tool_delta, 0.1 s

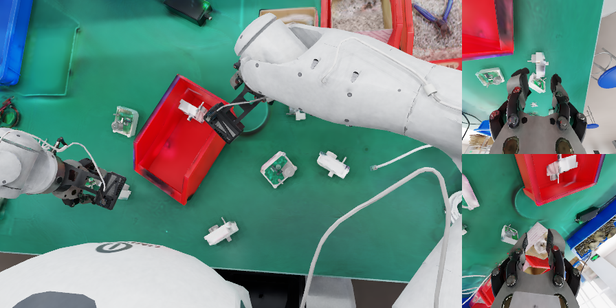R -123 697 298, -31 93 21, -63 -37 68, 39. L -481 741 111, 6 100 -4, -37 -2 -93, 41. Camera 850, -22 95 22, 97 23 0

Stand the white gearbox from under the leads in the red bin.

R480487494508500483501 L500500500500500500499
